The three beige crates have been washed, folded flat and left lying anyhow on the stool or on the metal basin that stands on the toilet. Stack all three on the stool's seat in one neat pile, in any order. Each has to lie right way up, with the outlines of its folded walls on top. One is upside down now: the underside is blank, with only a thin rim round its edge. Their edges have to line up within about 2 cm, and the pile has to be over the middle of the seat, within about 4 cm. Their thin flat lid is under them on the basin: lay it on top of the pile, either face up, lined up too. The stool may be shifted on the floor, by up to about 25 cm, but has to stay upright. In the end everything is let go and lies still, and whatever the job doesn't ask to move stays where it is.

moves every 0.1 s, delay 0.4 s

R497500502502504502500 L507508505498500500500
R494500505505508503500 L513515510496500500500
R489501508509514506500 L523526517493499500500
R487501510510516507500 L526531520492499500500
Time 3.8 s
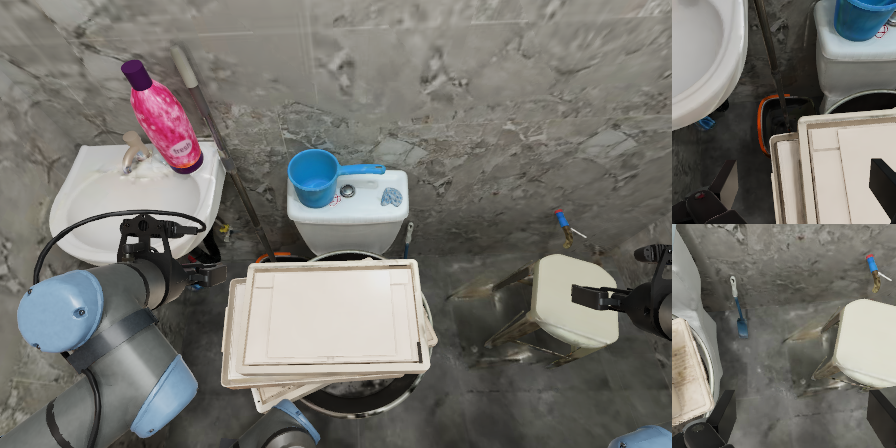C560 R614659306505588548600499493088 L431653316502586552600501496088

R483501513514522509500 L536541526489498500500
R480500515516525510500 L540547530487498500500
R477500517518529512500 L546552533485498500500
R478500517518529513500 L545552534486499501500
R478501517519530513500 L546551534486499501500
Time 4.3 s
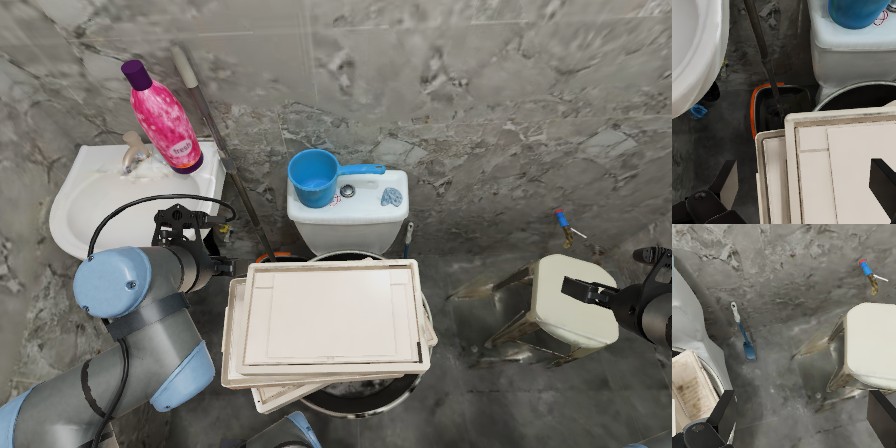C560 R610659309508582557596510473088 L440664323501590543600500497088

R478502517519530513500 L545552534486498501500
R477501517518529512500 L545551533486498500500
R478501516517528512500 L544551533486498500500
R481501513514524510500 L539543529488499500500
R485500511513520509500 L533537524490499500500
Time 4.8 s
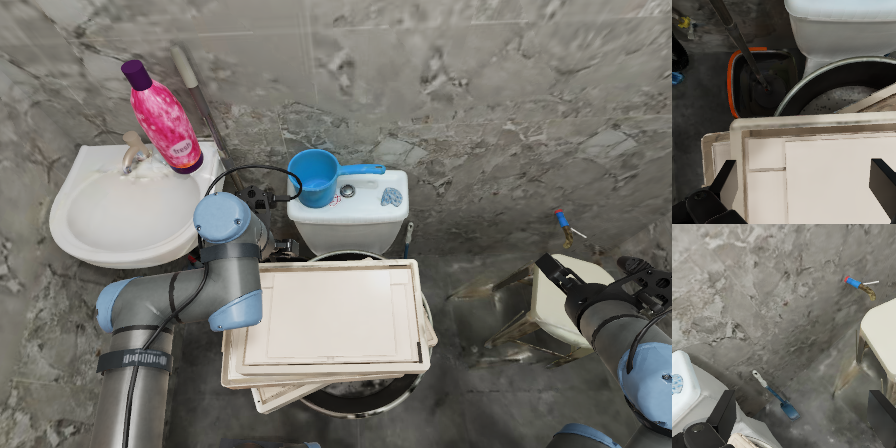C560 R601659316522567570573536442088 L459686337500597523600500499088

R489500509509515506500 L524527518493499500500
R490500507508512505500 L520523515494499500500
R494500504504507503500 L511512509496499500500
R497500501502503501500 L505505504
hold
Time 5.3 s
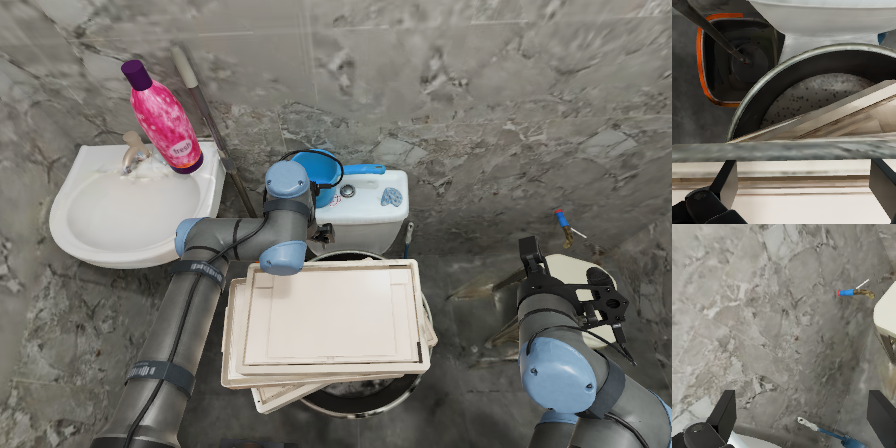C560 R592659322541555573537563432088 L477707351500600503600500501088

hold
hold
hold
R491503494501499502500 L501508500
R484508486501499503500 L501516499
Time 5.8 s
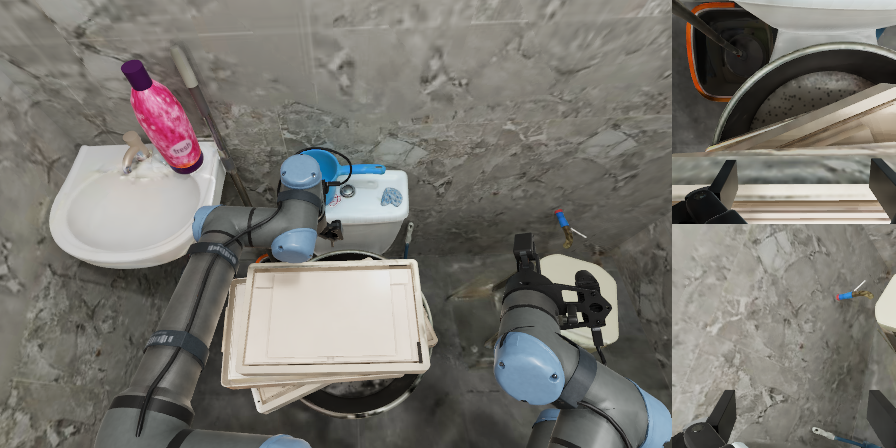C560 R591660323544553572532566432088 L480710353500600500600500502088

R473514475502498506500 L501532497
R468518469502499507500 L501541496
R457522460503498509500 L501539489
R451525454503498510500 L501530483
R446526450504498512500 L498515475500497500500
R447527450504498512500 L495505473501493500500
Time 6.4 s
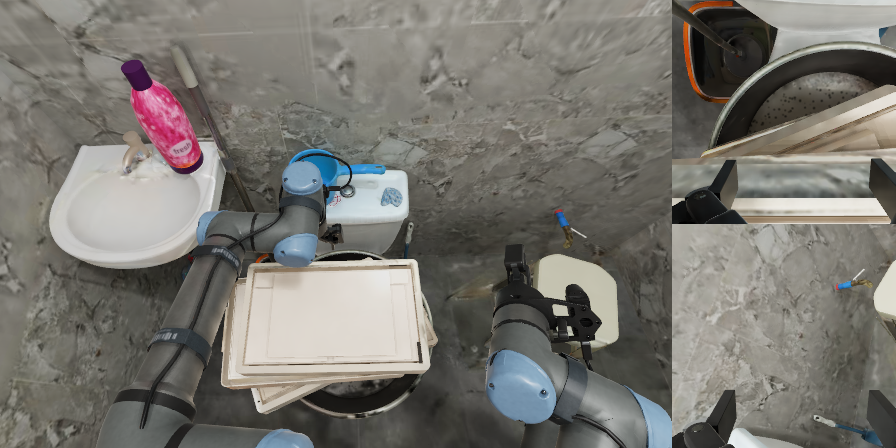C560 R584663317541554574530568433088 L480717352500600500600500502088

R446527450504498512500 L491498471501491500500
R446529449504497511500 L490498471500490500500
R446529449504498511500 L490499471500491500500
R447529449504498511500 L491499470500490500500
R446528450503498511500 L492500474500492500500
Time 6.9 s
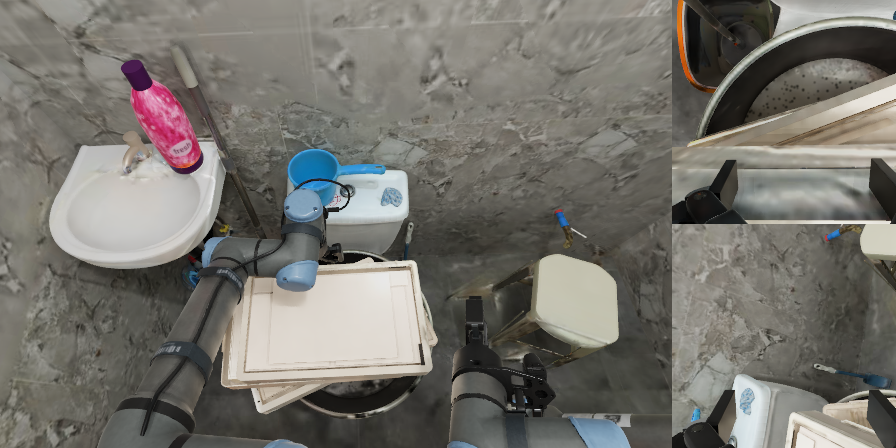C560 R562674296529556578519576438088 L479727344500600500600500507088

R446528450504498512500 L493499478500493500500
R445528451505497512500 L496500487500496500500
R445529451506497512500 L499499493
R443531455510494511500 L500500499
R442533459515492510500
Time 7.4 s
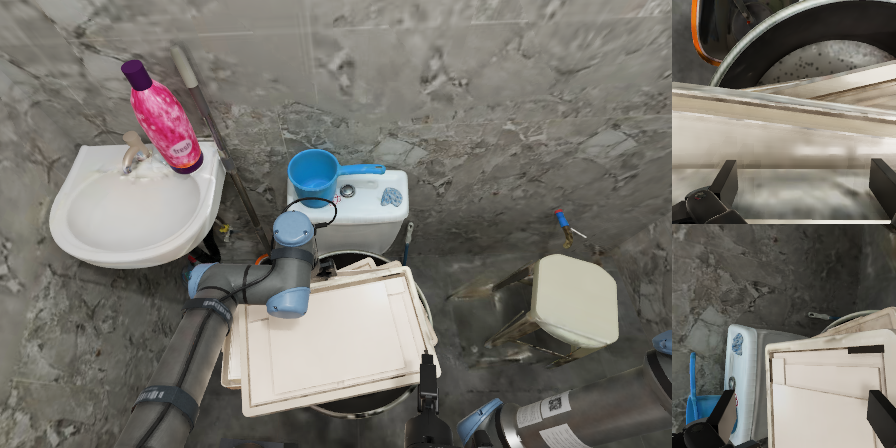C560 R538686273516556582507582443088 L475727331500600500598500521088

R451529481524487507500
R461525499530484504500
R478517517531484501500
R486512520528486500500
R494507519520490499500
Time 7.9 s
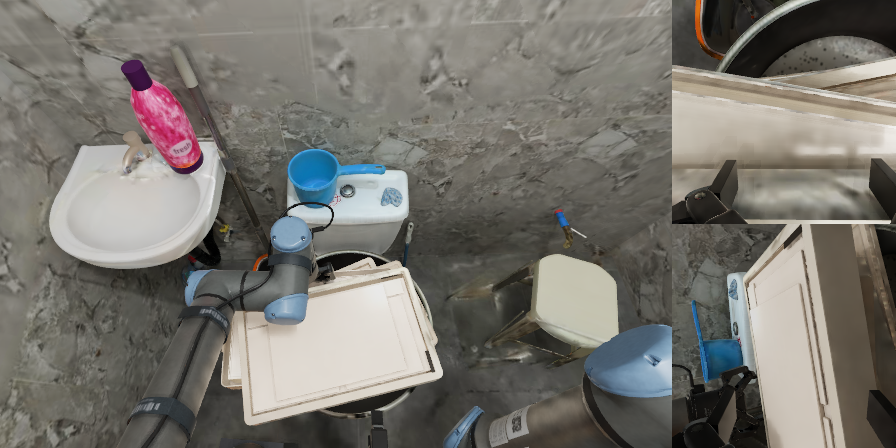C560 R510701251497540592496591460088 L475726329500600500597500524088

R495505513514493499500
R499502507507497499500
R500501503503499500500
hold
hold
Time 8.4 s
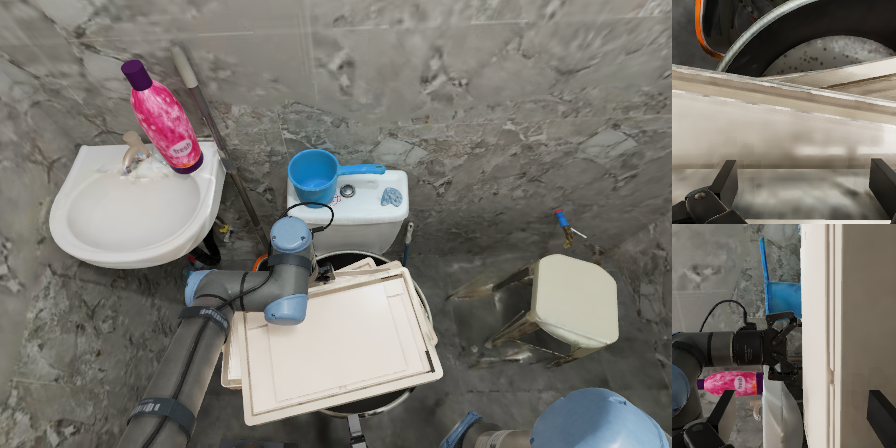C560 R503706258478504597499600496088 L475726329500600500597500524088

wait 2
R500507501 L500492500
R499514500501500500500 L500484500
R498528499502500500500 L498467503
R497537498503500500500 L496457505499500500500
R496534507 L489443511497499500500
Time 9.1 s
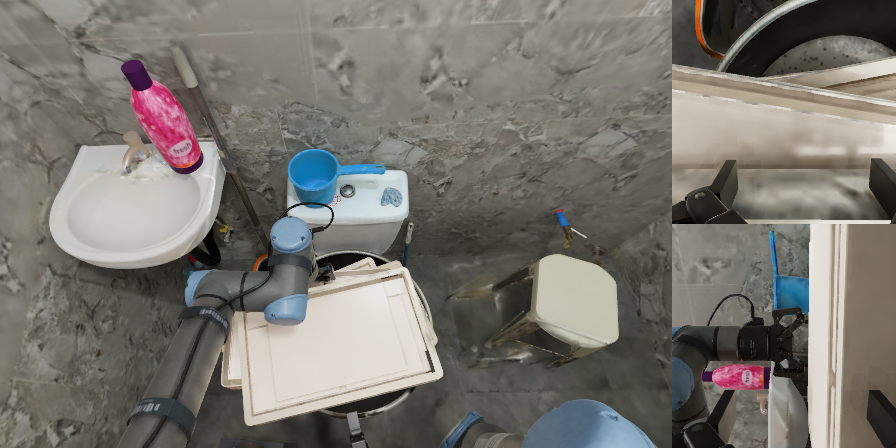C560 R502707259476500597500600500088 L475726329500600500597500524088

R494525516 L483438515496498500500
R494511525 L478433520495498500500
R494505526 L478434519495498500500
R495500524 L478434520494498500500
R495500520 L478435519495498500500
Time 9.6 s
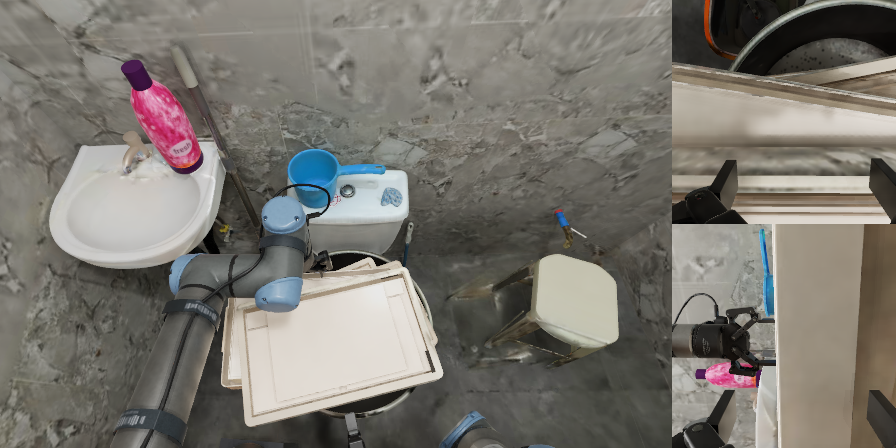C560 R501720261476497597500600503088 L472706332500600497597501525088

R497499510501500501460 L481444517495498500500
R499499504501500501460 L484453514496498501500
R499498499500500500460 L489467510497499501500
R499498500500500500460 L491475508
R499498500500500500460 L495488504
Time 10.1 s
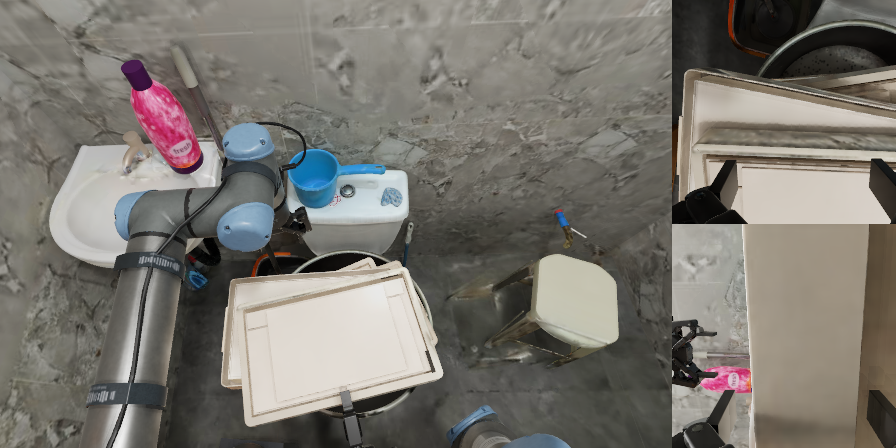C560 R499721271476497597499600503086 L462676340500599489596503528088

R500499500500500500460 L498495503
R500500500500500500460
hold
hold
hold
